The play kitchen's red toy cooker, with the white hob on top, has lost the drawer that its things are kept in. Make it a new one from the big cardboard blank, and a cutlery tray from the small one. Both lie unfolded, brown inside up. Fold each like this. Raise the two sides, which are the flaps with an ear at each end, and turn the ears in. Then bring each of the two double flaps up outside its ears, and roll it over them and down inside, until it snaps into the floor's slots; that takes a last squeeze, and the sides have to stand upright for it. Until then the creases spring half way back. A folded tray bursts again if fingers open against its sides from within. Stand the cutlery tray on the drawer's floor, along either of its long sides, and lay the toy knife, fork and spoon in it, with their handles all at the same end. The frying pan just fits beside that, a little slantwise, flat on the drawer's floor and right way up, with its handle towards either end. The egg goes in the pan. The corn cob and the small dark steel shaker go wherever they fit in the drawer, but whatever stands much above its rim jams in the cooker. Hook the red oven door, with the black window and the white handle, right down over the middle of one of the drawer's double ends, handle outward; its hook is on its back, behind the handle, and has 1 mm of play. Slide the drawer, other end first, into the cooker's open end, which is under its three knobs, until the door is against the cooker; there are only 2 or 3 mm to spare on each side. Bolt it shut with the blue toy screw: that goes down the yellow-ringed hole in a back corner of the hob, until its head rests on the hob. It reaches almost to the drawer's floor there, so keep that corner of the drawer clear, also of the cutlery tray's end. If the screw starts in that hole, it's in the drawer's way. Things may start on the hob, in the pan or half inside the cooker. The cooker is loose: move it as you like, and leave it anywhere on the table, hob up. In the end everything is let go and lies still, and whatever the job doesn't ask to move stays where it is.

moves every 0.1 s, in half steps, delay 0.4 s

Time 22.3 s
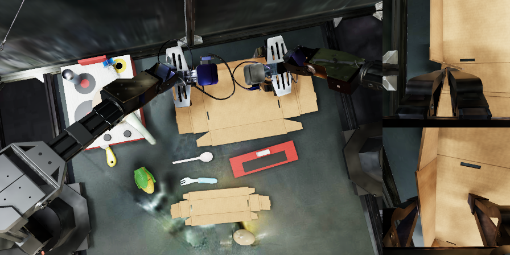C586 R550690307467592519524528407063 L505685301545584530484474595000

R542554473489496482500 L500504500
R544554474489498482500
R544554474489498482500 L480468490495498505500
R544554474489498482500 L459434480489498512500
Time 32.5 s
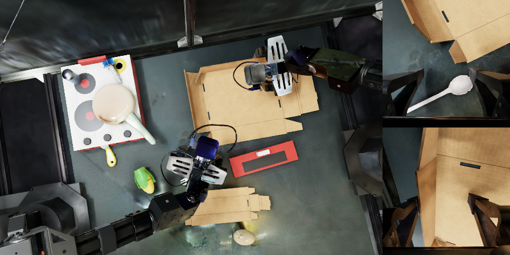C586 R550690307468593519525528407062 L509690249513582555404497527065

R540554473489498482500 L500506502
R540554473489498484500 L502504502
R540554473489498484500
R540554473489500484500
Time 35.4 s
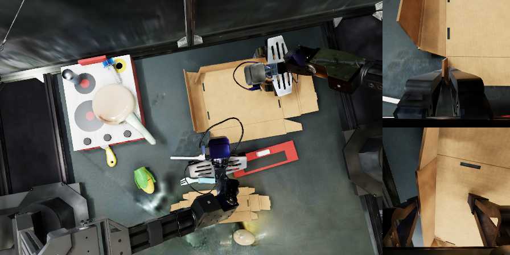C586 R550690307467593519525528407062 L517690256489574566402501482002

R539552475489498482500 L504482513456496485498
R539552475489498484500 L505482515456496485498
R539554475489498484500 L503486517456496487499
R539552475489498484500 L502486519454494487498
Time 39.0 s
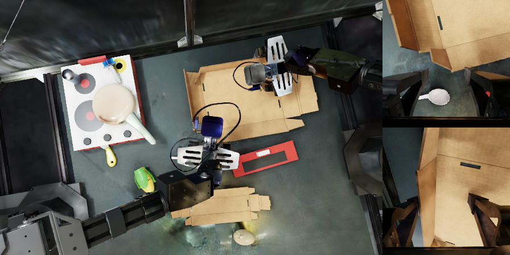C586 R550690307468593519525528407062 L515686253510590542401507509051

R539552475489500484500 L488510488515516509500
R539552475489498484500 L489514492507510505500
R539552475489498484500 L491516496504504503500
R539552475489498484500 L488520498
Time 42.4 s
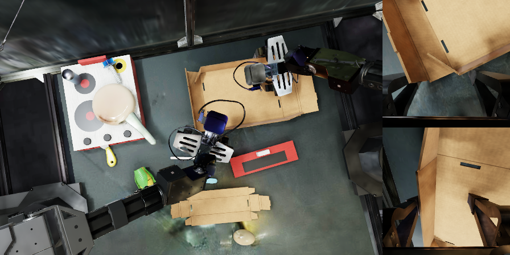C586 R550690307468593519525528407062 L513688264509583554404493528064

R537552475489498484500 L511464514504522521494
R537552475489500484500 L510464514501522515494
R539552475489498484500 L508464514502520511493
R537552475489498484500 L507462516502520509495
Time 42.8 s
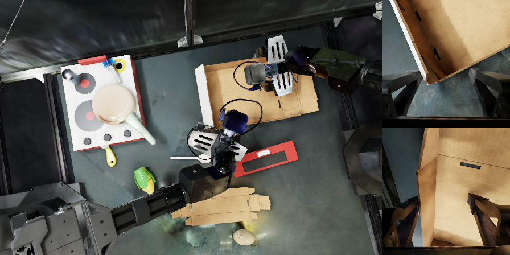C586 R550690307468593519525528407062 L518687265497583556408476530064

R538552473489498484500 L513464517500520508493
R538552473489498484500 L517466518500520508495
R538552473489498484500 L521466516501520506494
R538552473489498484500 L523472519503520507500
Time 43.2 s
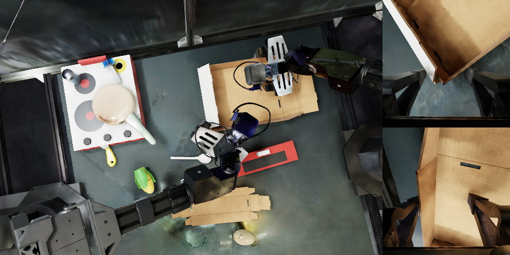C586 R550690307468593519525528407062 L518686265494582557418464543057

R538552473489498484500 L529482520500524510495
R538552473489498484500 L539486522498530510500
R538554473489498484500 L537488521499522504500
R534556470489498484500 L533488521498524498495
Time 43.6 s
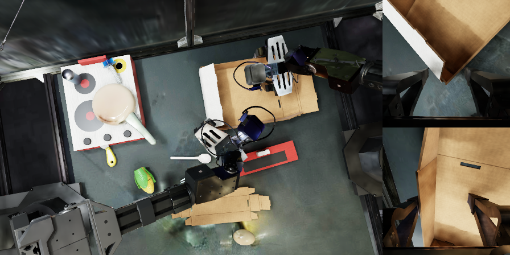C586 R550690307468593519525528407062 L518684265493582556428457554051

R528554469489498484500 L519492516496526499506
R528554469489498484500 L520494514494530499504
R526552468489498486500 L522496514494534499500
R526552468489498486500 L522498514494534499500
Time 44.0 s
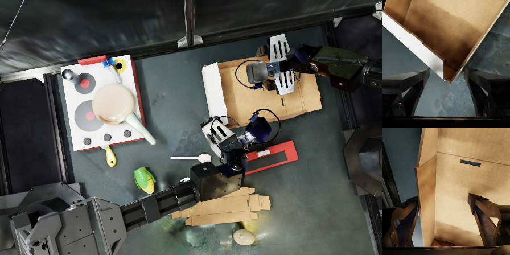C586 R552690308468593519525528407063 L520684266492583555441451564048

R525552466489498486500 L524500515494536497500
R525552466489498486500 L522500514496538499505
R525552466489496486500 L520500512498542502500
R525552466489496486500 L520500512499544504500
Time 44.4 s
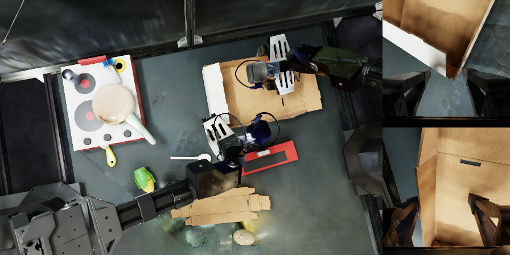C586 R552690308469593519525528407063 L519683266495585552454451574044

R525552466489498486500 L519502510499544504500
R528560461487498483500 L517502505499542504514
R519552463489496486500 L506504501498538508500
R519552463489496486500 L504504501498538508496
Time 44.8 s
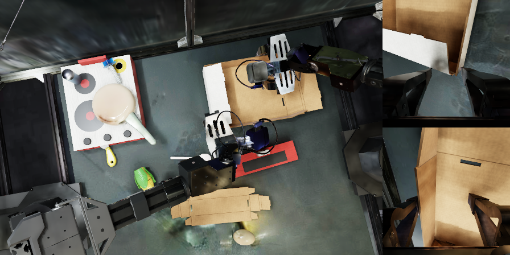C586 R552690308469593519525528407063 L518683266500586550474451584041

R521554463489496486500 L501504504498538508490
R521554463489496486500 L504504503498524502494
R519552463489496486500 L507506497496510497500
R519552463489496486500 L509506496
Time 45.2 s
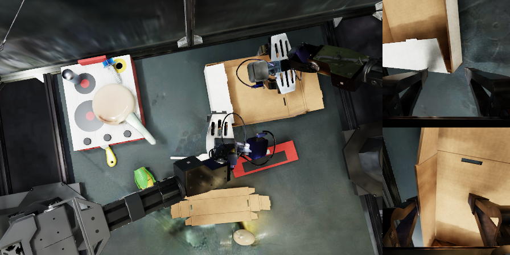C586 R553690309469593519525527407063 L519683266506587549501451587051

R519552463489496486500 L507506495
R519552463489496486500 L507506495
R521554463489496486500 L507506495
R521554463489496486500 L507504497
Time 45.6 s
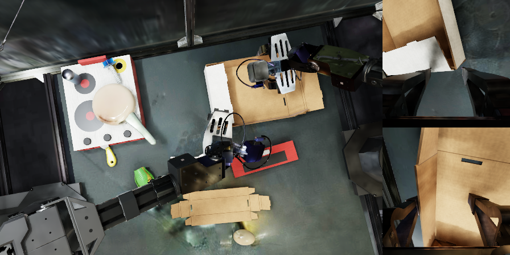C586 R553690309469593519525527407063 L518683267509587549513450586044

R519552463489496486500 L507506497
R519552463489496486500 L505500493498502498510
R519552463489496486500 L506492489498502498510
R521554463489496486500 L517494495498502498506
R521554463489496486500 L528498503
R519552463489496486500 L533500508499500496490
R519552463489496486500 L533506510499500496490
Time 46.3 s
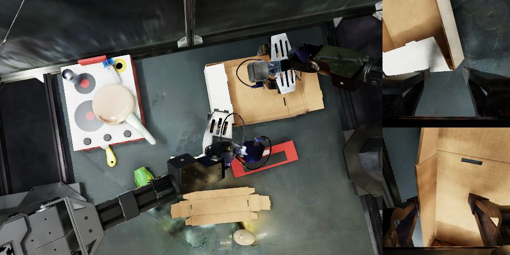C586 R553690309469593519525527407063 L518683267510587548513451586050

R519554463489496486500 L523506507494516497500
R519554463489496486500 L515504499492532500500
R519554463489496486500 L505502495489540502507
R519552463489496486500 L499498494489542502507
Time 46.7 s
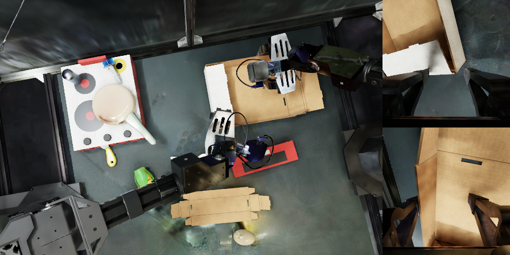C586 R553690309469593519525527407063 L520683268508587548513451586047

R519554463489496486500 L494492497492540500509
R519554463489496486500 L492488498492540500505
R519554463489496486500 L494484501494540499507
R519552463489496486500 L492484500494540497505
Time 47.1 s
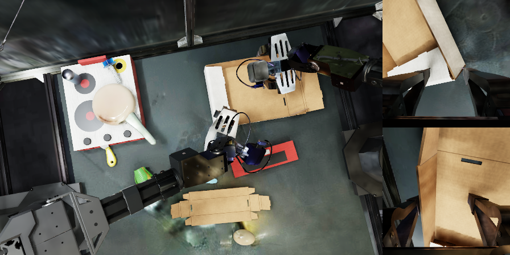C586 R553690309469593519525527407063 L521685267514589543534455583049

R519554463489496486500 L497484507496538497496
R519552463489496486500 L499482514498538498494
R519554463489496486500 L503482515498538498489
R519554463489496486500 L505480517500538498492
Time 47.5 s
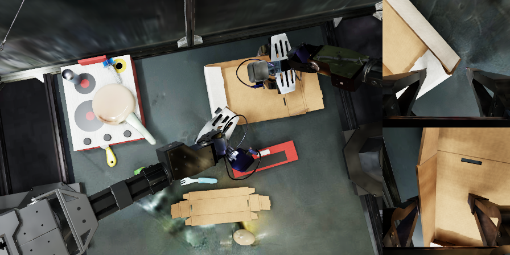C586 R553690309469593519525527407062 L519685267521592534558460571058

R519554463489496486500 L507480518500538498489
R519554463489496486500 L509480518503538496492
R519554463489496486500 L511478518503536494489
R519554463489496486500 L513478519503538494492
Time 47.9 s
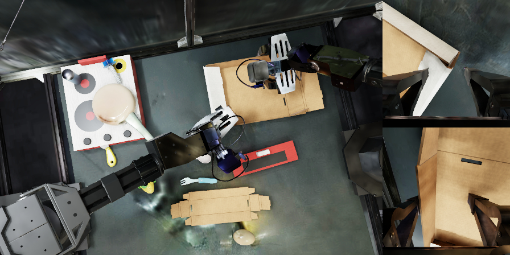C586 R553690309469593519525527407062 L518685269526593527576463553050

R519554463489496486500 L511488518497530507489
R519554463489496486500 L507500518492522519492
R519554463489496486500 L501510516489514526487
R519554463489496486500 L493514515488510528490
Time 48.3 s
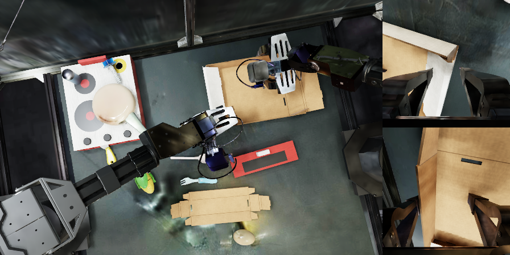C586 R553690309469593519525527407062 L519685271531593521588464529037

R519554463489496486500 L491516515487506526489
R519554463489496486500 L491516513488502522493
R519554463489496486500 L491512513489500516500
R519554463489496486500 L495512513489498514500
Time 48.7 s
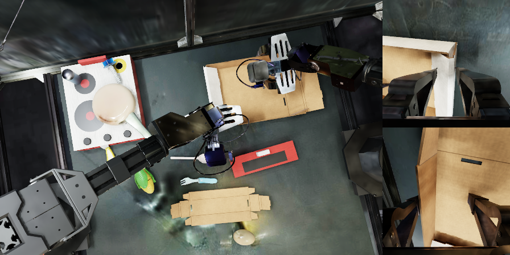C586 R553690309469593519525527407062 L520685272522597513596476516023

R519554463489496486500 L497508514489498514500
R519554463489496486500 L497510514489498514500
R519554463489496486500 L498504512492498509500
R519554463489496486500 L496500509495498503493
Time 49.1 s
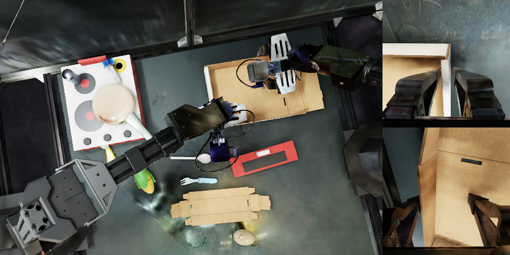C586 R553690309469593519525527407062 L519689272508599506599491515015

R519554463489496486500 L498494512498498500493
R519554463489496486500 L496494509498498500495
R519554463489496486500 L498492512
R519554463489496486500 L498492512
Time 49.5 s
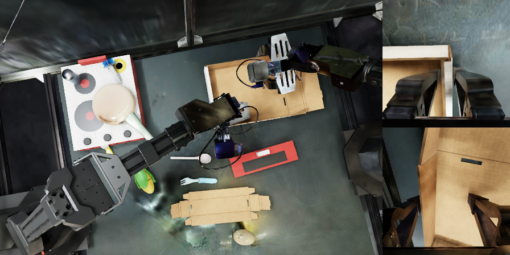C586 R553690309469593519525527407062 L519691272500600501599500515014

R519554463489496486500 L496494511498498498504
R519554463489496486500 L496494511500498498490
R519554463489496486500 L498494510
R521554463489496486500 L502494509503498496493
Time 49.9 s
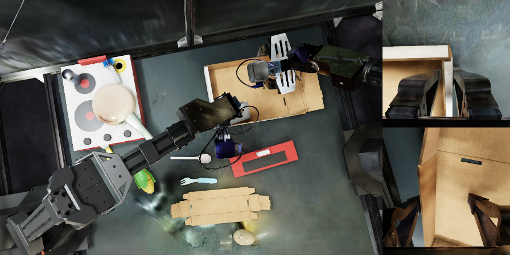C586 R553690309469593519525527407062 L519692272499600500599501515012

R519554463489496486500 L500496508502498498493
R519552463489496486500 L500496508502498498493
R521554463489496486500 L500496508
R519554463489496486500 L500496508
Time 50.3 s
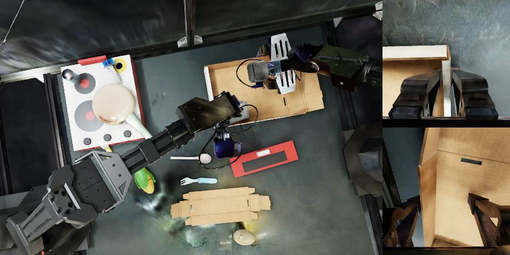C586 R553690309469593519525527407062 L518692272499600499599501515008

R519554463489496486500 L500496508
R521554463489496486500 L500496508
R521554463489496486500 L500496508
R519554463489496486500 L500496508
R519554463489496486500 L500496508
R519554463489496486500 L500496508
R519554463489496486500 L500496508
R519554463489496486500 L500496508
R513526476494498491500 L501498506
R506500489497498495500 L501500504500500500493
R500474502500500500500 L502502502
R500478502
R495454503
R493426507
R493420507 L501502496
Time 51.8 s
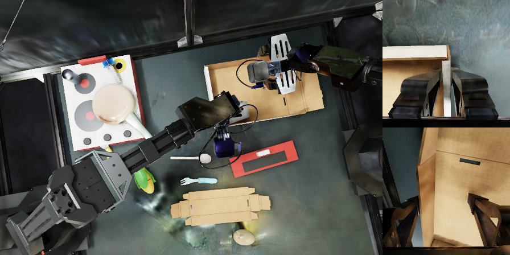C586 R553690308470594518525526407063 L518692273499600499599501515008

R514436525498512508460 L501504494
R536454544494522509460 L503502494
R553462561492530511460 L504500491
R537472550497524507470 L504502491
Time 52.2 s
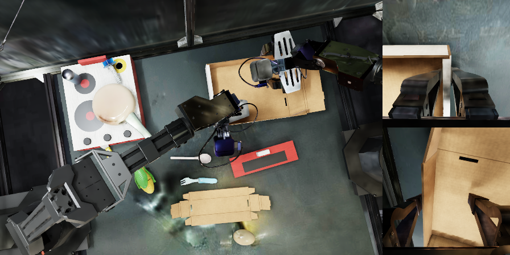C586 R554684308472594517526525407063 L518691274499600500599501515008

R536480546496522509483 L504500491
R540486548494524511500 L504500491
R553490561492530511500 L503500493
R545520551490534510500 L503500494
